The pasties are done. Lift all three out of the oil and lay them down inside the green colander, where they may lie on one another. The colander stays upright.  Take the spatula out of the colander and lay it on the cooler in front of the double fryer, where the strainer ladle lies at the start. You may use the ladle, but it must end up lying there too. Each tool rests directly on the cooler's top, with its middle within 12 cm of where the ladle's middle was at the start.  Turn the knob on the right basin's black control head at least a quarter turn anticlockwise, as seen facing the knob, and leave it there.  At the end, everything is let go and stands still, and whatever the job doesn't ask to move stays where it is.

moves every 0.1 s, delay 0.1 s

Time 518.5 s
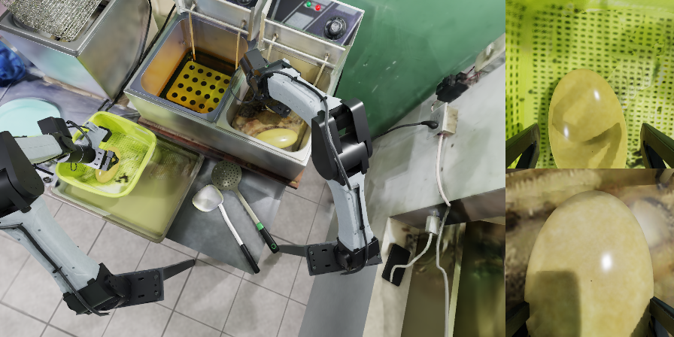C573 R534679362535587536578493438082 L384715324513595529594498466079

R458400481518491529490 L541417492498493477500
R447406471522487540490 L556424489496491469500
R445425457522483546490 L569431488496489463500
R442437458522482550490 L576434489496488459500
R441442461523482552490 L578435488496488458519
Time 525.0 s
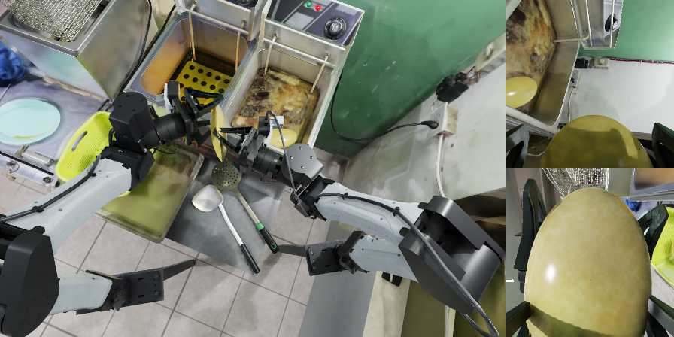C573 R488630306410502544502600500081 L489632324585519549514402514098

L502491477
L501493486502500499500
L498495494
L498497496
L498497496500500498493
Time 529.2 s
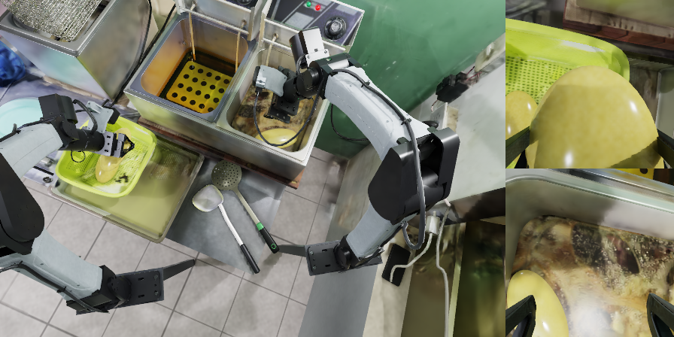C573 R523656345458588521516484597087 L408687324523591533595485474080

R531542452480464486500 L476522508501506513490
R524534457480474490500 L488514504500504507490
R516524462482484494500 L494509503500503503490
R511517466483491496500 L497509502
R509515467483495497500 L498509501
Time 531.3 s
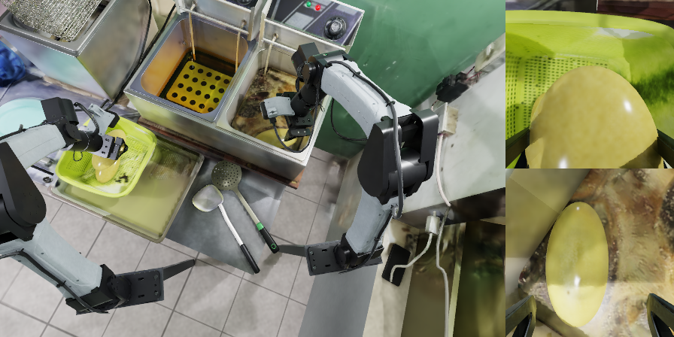C573 R533668333470595490476503597087 L401695327513593533595498467080

R487521500503507501500 L498546507503499501490
R484520502504507501500 L500561502
R485517502505504501500 L502561496500500500490
R488515504505503501500 L503554495499500500490
R494514503504502500500 L502540497
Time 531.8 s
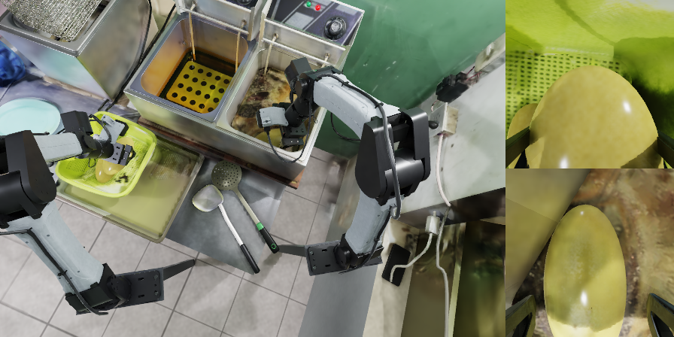C573 R530677329470595490481505598087 L400714327513594533595498468080

R496513503503502500500 L501531499501500500490
R497509506501501500500 L501518500
R497506510 L501509499500500500490
R496503515 L501504499
R495497519 L501504498
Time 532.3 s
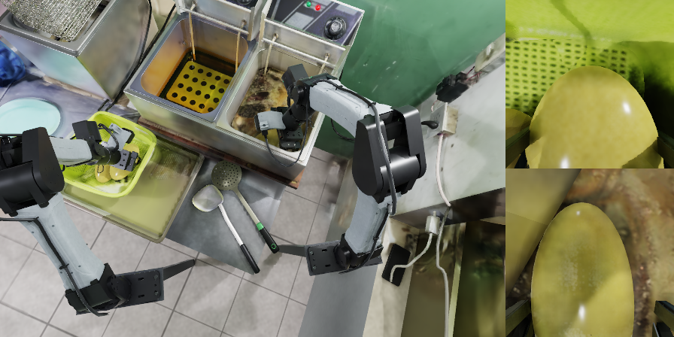C573 R529682329470595489482505598087 L401724326513594532595498467080

R494493522 L501504499500499499515
R494493524503500500500 L501504498500499499515
R496495518503500499500 L501504498500500499511
R499496512503501499500 L502504496
R506488505503502495508 L502504495
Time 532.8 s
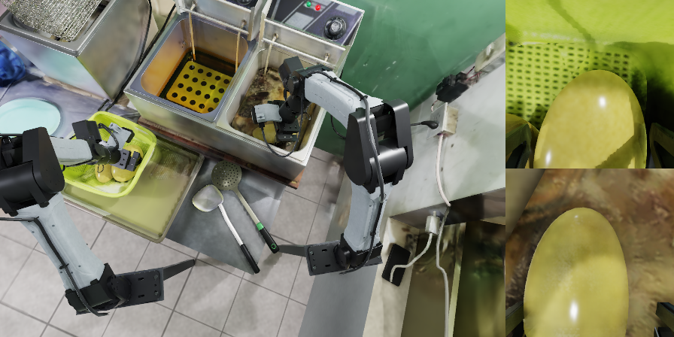C573 R527682335470595489482506598087 L400724327513593534595499467094

R511480503503503491508 L502503495
R518472502505505485505 L502503495
R523464503508506481500 L502503495
R521462504510506483500 L502502495
R515462505511504486500 L502502496
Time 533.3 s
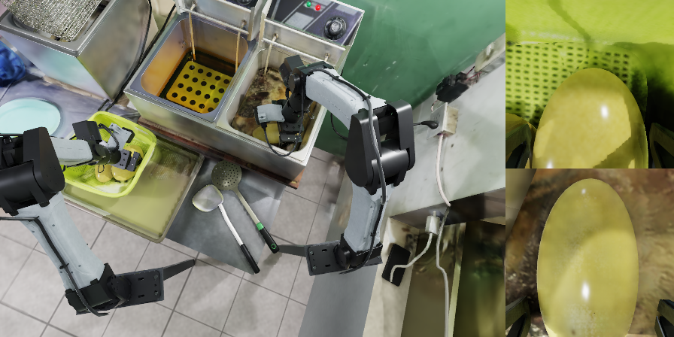C573 R533679333481598489486509599094 L400724327513593534595499467094

R509471506509503490500 L502501496
R505478506507502493500 L501502496
R503483507507502496500 L501502496
R502483507507501497500 L501501497
R501483507507501498500 L501501497
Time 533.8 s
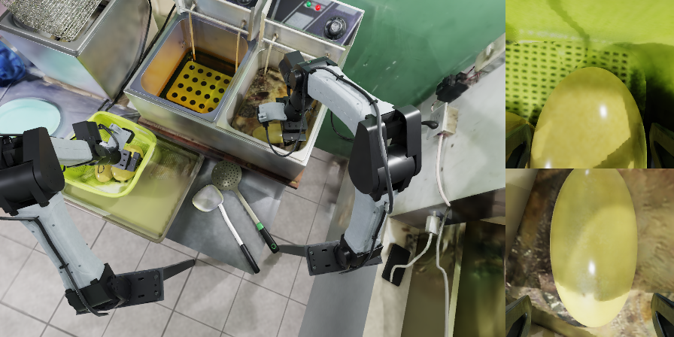C573 R535675333490599492489507599094 L401724327513593534595498467094

R500483507507501498500 L501501497
R499485506506501499500 L501501497
R499489505504500500500 L501501498
R500495504
R500499503
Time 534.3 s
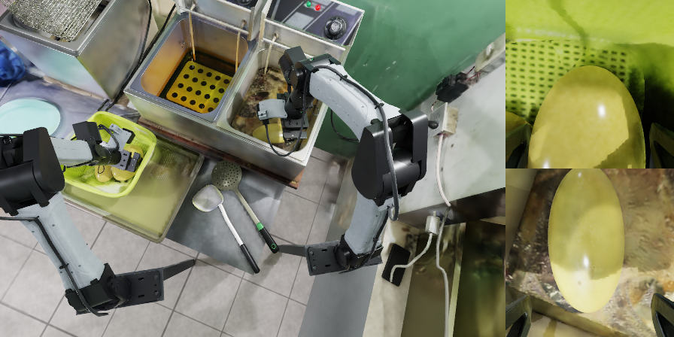C573 R535671334491600497490502599094 L401725327514593533594498467094

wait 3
R501502499
R500502499
R498510500500502501500
R495517500501504502500
R495527500501504502500
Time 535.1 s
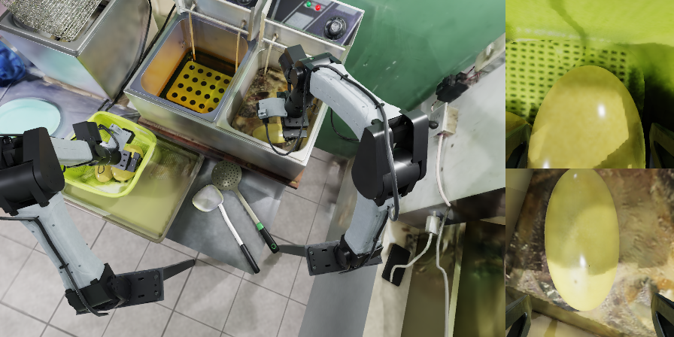C573 R535671335491600499490500600094 L401725327514593533594498467094

R496534498500503501500
R496534499
R496534498499501501500
R495530497
R495525495497501500500
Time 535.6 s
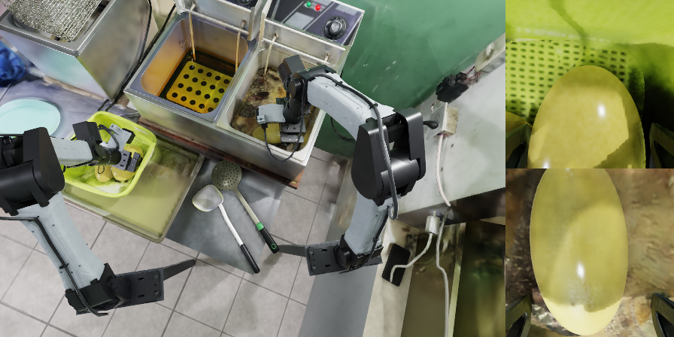C573 R535678335490600500493499600094 L401725327514593533594498467094

R494520495
R495517494
R496517494497500500500
R498517494496500500500
R499517494496500500500
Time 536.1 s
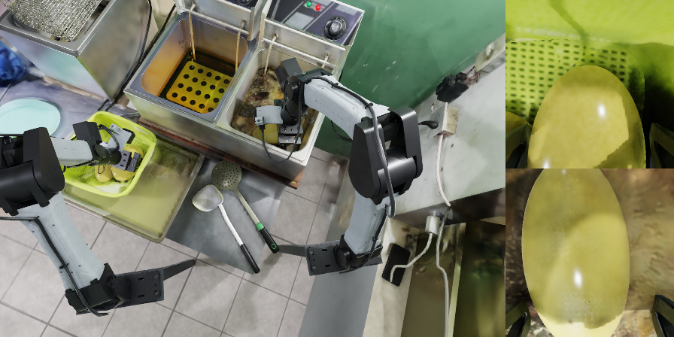C573 R534680335490599501493498600094 L401725327514593533594498467094

R499516494496500500500
R498515494497500500493
R499513494497500500493
R498509495498500500486
R498503499499500501486
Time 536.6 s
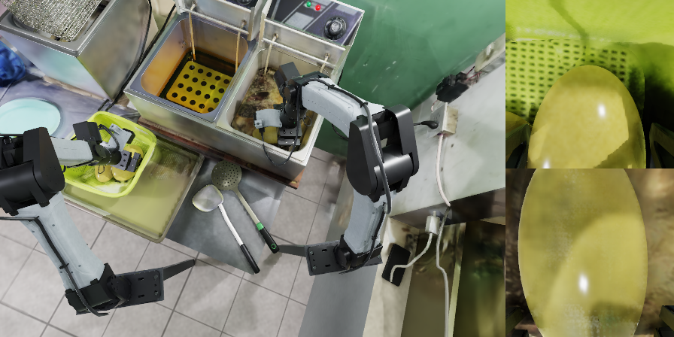C573 R534684333491600498493501600086 L401725327514593533594498467094

R498500500500500501486
R499500499499500501486
R500500498499500500486
R500500498499500500486
R500500498499500500486
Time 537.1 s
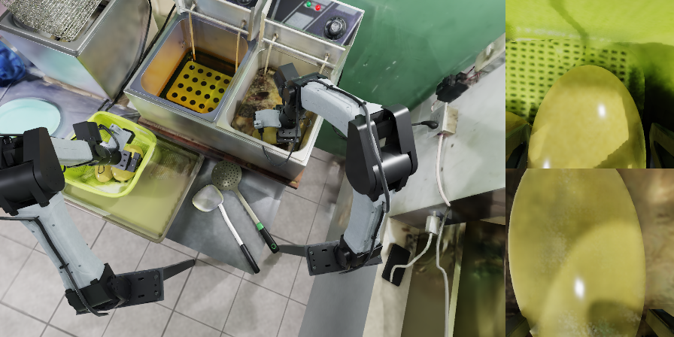C573 R534684334490600498493501600067 L401725326514593533594498467094

R500499498499500500486
R500499499499500500493
R500500499499500500493
R500499499499500500493
hold
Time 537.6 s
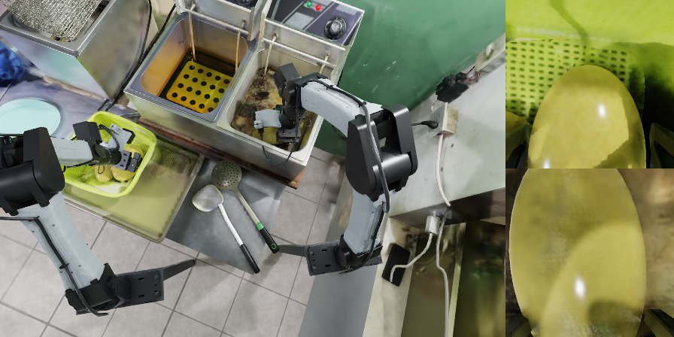C573 R534684333490599498493501600066 L401725326514593533594498467094

hold
hold
hold
hold
hold
hold
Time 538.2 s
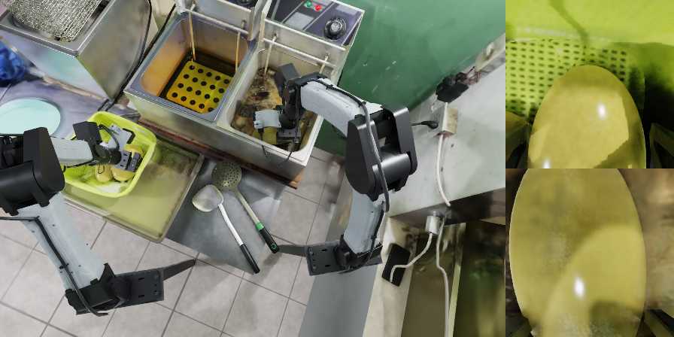C573 R533684333490599497493502600066 L401725326514593533594498467094

hold
hold
R502488495499500499490 L501489496498500500500
R503476489497500498490 L502478492496500499500
R502458485496501498490 L503458491495499498500
R499440486497502499490 L504438491496499498500
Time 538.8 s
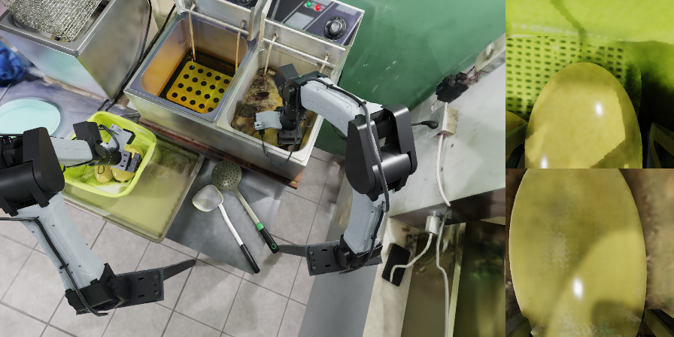C573 R534683330492599492493508599065 L401724325514594530594496467094

R490422486496508504490 L510418498499498493500
R483411483494514508490 L517407502502496489500
R470418479486525514490 L533408501502493478500
R461430473478533519490 L548411500502491469500
R456447472472537522490 L560416499502489462500
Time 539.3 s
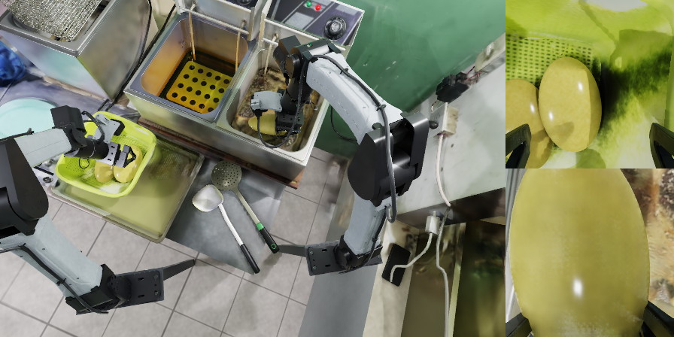C573 R528658328483597486507515599065 L406698321522594526595485472094

R453461474469539524490 L566419497502488457500
R452470478468539524490 L570419497502488455500
R450471482468539525490 L571419496502488454500
R449469485468539526490 L571419495501488453500
R448464489471540527490 L569418496502488453500
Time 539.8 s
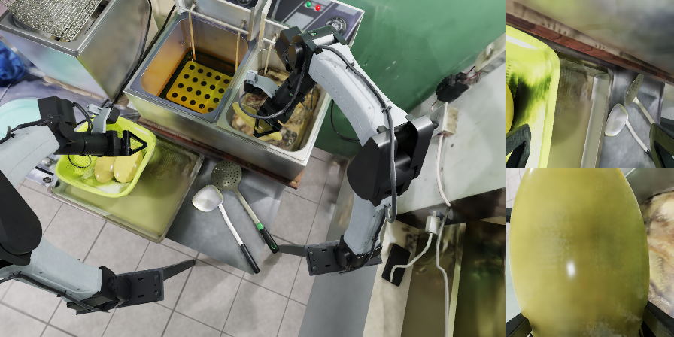C573 R513647320450581469541554573065 L427674318557576531582444488094

R449453491476538529490 L566416497503489454500
R449444494481536530490 L563414499506490456500
R453443496483533530490 L557415500507491459500
R456446497484531528490 L552418499508493462500
R463451499486528525490 L546420499508493464500
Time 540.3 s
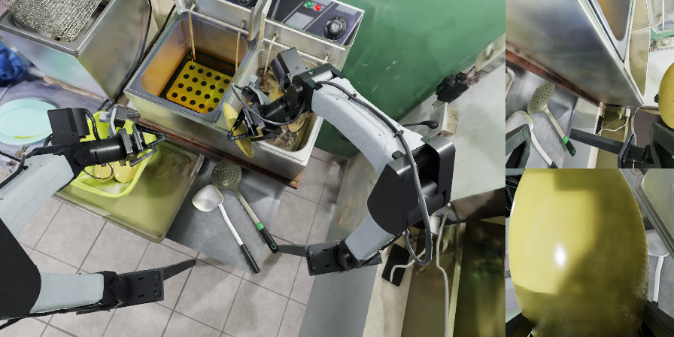C573 R498642311421556475551583523065 L451654313580545540547412504094

R467453500489525523490 L542422498509494466500
R473456501494519521490 L538425497510495469500
R478460500497515518490 L535427495511495471500
R486466503503509514490 L531438493511496477500
R492471504508505511490 L527448491510498482500
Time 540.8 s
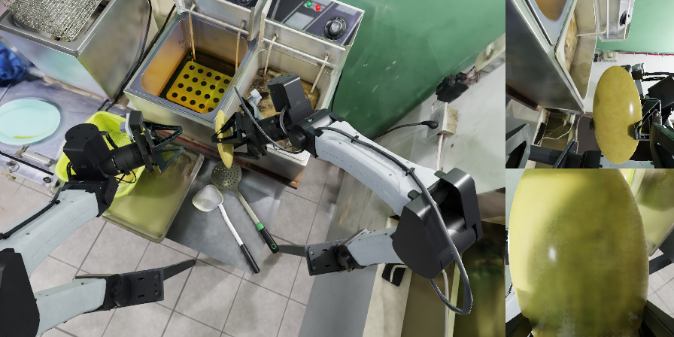C573 R489638305410541486542590488065 L467641310587517547513402512094

R496472507512503509490 L516456495511498488500
R497474507513502508490 L507462498512498492500
R498474507514502508490 L501466499512498495500
R498475507514502508490 L499470499512499496500
R498475506514501507490 L500472497512500497500
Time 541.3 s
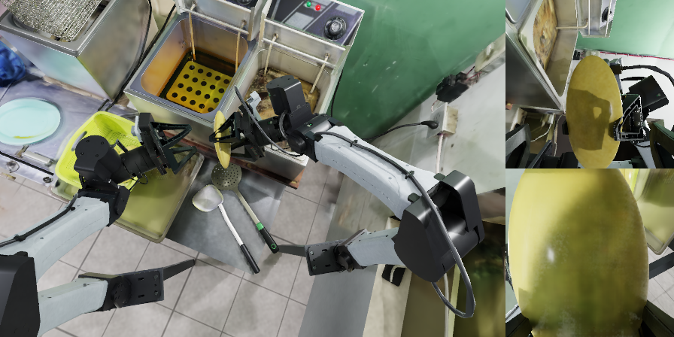C573 R488637304409538487540590484065 L473636308587508548502401513094

R498475506514501507490 L501474497512501498500
R497477506513501507490 L500477497511501499500
R497483506511501506490 L501483498508501499500
R497491506507500504490 L501491499505500499500
R498497504504500502490 L500496500
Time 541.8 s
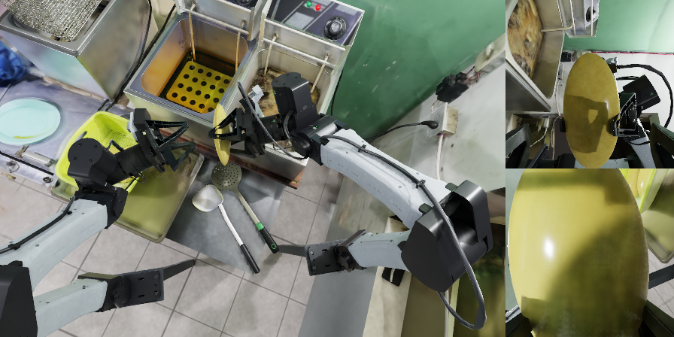C573 R488631305407535491535593492065 L473630308587502549500400504094

R498499503
R499500502 L500502500
L501503500
R500502501 L500503500
R500502500 L500503500
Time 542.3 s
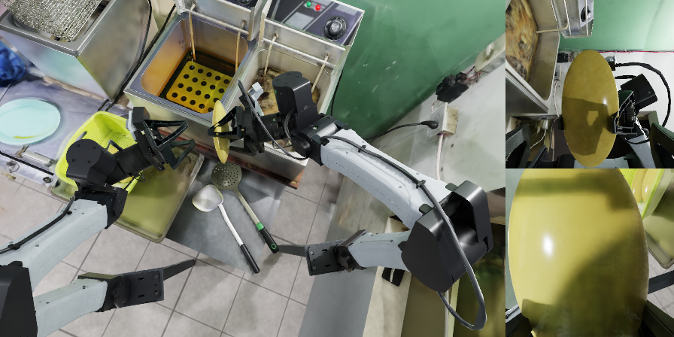C573 R488630306406533493534594495065 L473628308587500549500400501094

R500502500 L500503500
R500502500 L500503500
L500502500
L500502500
L500502500
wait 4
L506494505502501496500
L512487510506502491500
L522490520506503486500
L530489527507503483500
L534486530507501486500
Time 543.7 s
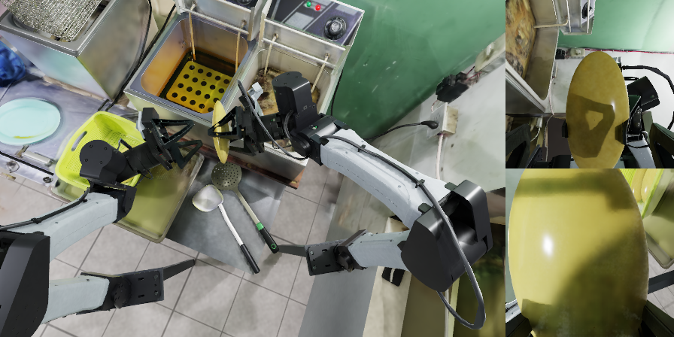C573 R488631306406533492534594495065 L478633311588496547493400505094

L532483528507499490500
L527478517507499494500
L523480509506498497500
L514487504504498498500
L507491504503498499500
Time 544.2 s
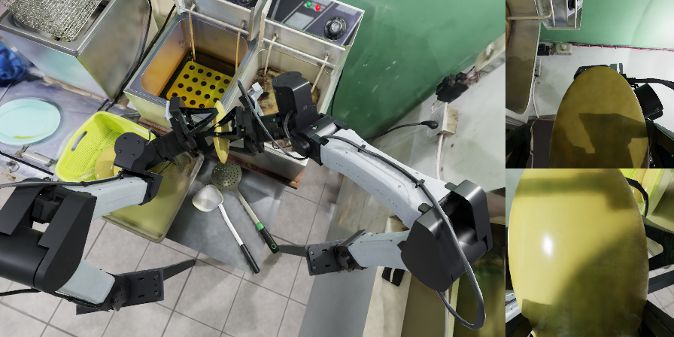C573 R488631306406533492534594495065 L491631317589487543484401502094

L501492506503498499500
L499492506503498499500
L499492506503498499493
L499492506503498499493
L499493505503499500486
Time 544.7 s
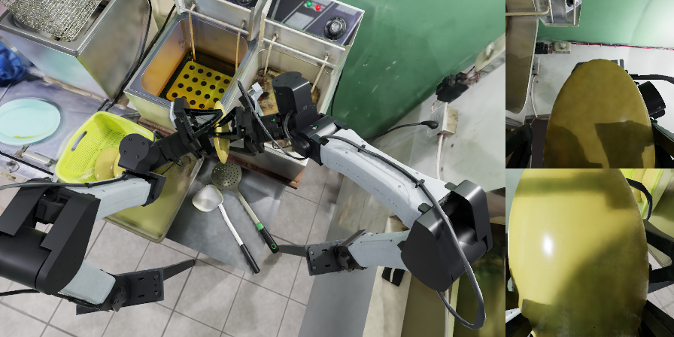C573 R488631306406534492534594494065 L493630316589486543484401502090

L499496503502499500486
L499499502501500500486
L499500501500500500486
L499500501501500500486
L499500501501500500486
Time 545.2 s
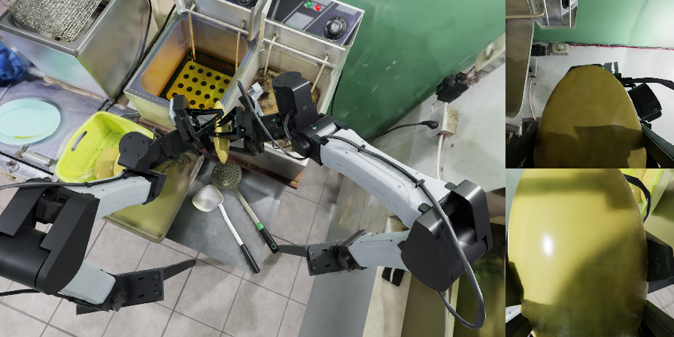C573 R488631306406534492534594495065 L493629317589485543483401500070

L499500500501500500486
L500500500501500500486
L500500500501500500493
L500500500501500500493
L500500500501500500493
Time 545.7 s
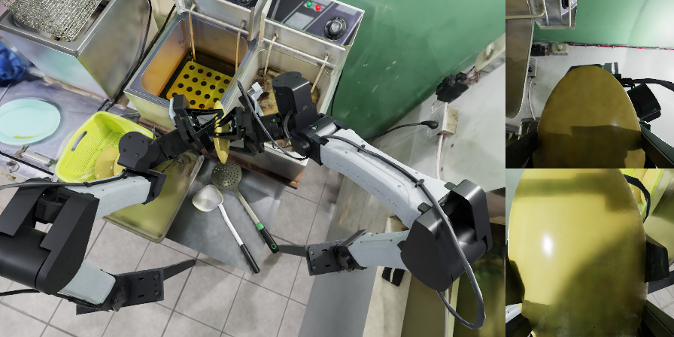C573 R488631306406534493534594496065 L493629317589485543483401500067

hold
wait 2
R500500498499500500534
R500501497498499500534
R512496498499499500523 L501501498
R522487500502498502500 L504505496498502501490
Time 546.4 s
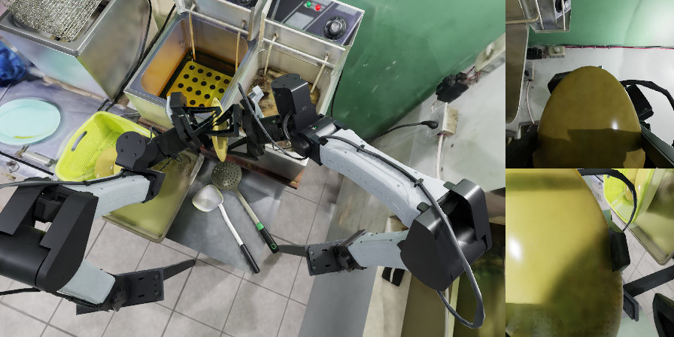C573 R488633305407536492536593491097 L491627318588483544482402497067

R541482499502505502500 L494510489497504503490
R559477501504513502500 L482514482498505504490
R574477500506525501500 L459529483497505512490
R573489490503530499500 L447535484499508519490
R556501485500525498500 L447529487504510523490
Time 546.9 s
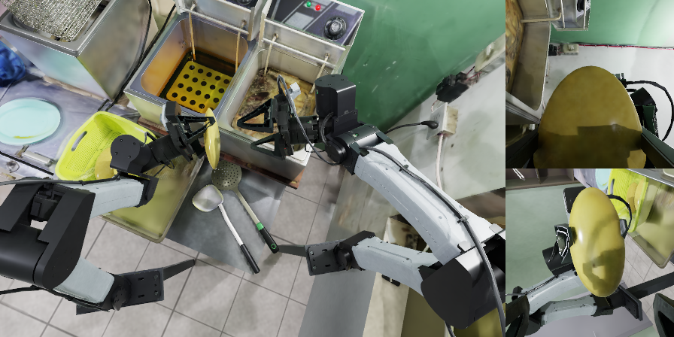C573 R507625305406532508531594488098 L484637316590493543491400502065

R543506489499520497500 L451525488507512525490
R525508499500513497500 L457525488506513526490
R513511501499507497500 L459526490505513526490
R506512502499504497500 L457529488502513528490
R505511502500503497500 L454534483500513530490
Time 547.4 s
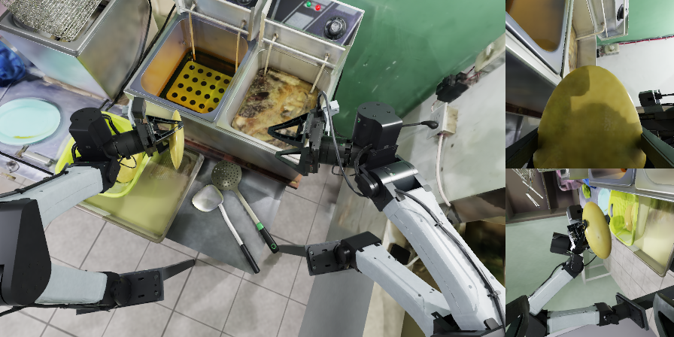C573 R519623301408531525527595484098 L463647319589519541524403494065

R505510502500503497500 L445538483500515534490
R505510502501503497500 L437546485500516539490
R504507502501502497500 L426555489499515544490
R502504501 L421558490499515546490
L423554490499515545490
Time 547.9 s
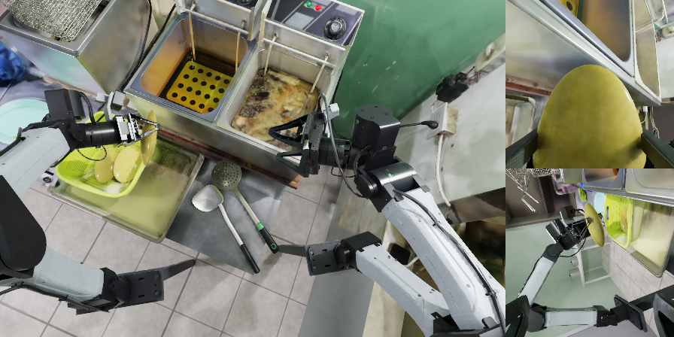C573 R520625301409533526529594481098 L439660325576554537562423483065

L430548492499514542490
L432543498501512541490
L429541504502510541490
L428541508503508540490
L427540513505507539490
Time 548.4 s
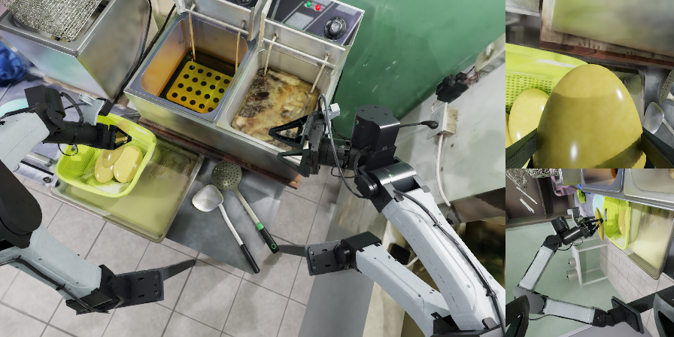C573 R520626301410534527530594483098 L410681327541586531590468470065

L440543513505505531490
L451544513505503525490
L471550508503501515490
L487556502501500507490
L498553496
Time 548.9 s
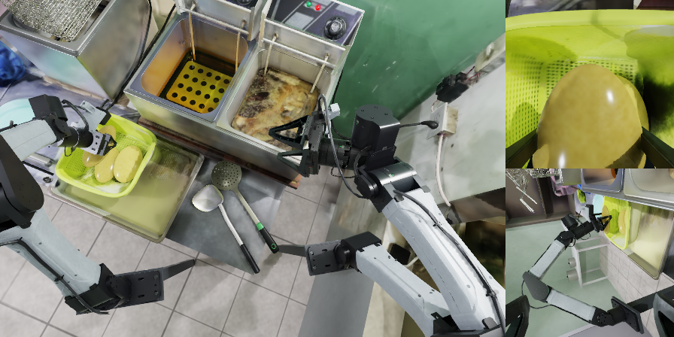C573 R520626301410534527530594483098 L391700331512593534593502463065

L501546494499498498490
L502535495499498498490
L502528498500498498490
L502516497499498497490
L503507496498498497490
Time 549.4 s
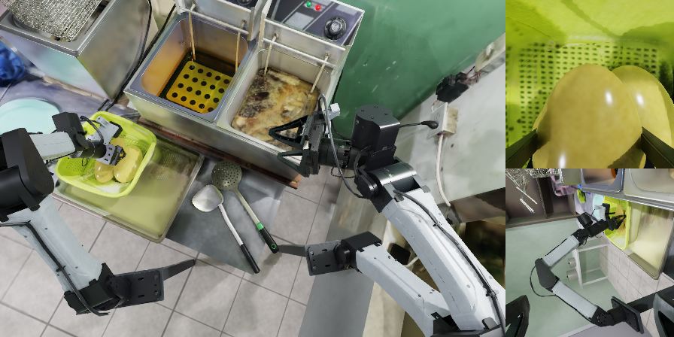C573 R520626301410534527530594483098 L391719329511594532592502462065

L502500496498497497490
L502498497499497497490
L502498497499497497515
L502498496499497497515
L503498496498497497511
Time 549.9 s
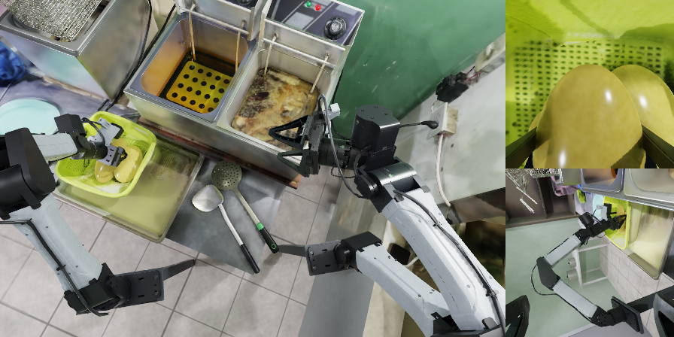C573 R520626301410534527530594483098 L391720329511594533592503462073

L503499495498498497500
L503499495498498497500
L503499496498498497500
L503498497
L503498498
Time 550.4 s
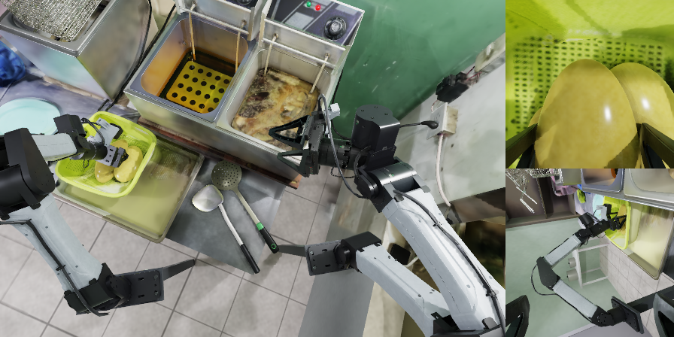C573 R520626301410534527530594483098 L391720329511594532593501464078

L503498498
L503498499
L502498500
L502498500
L501498501
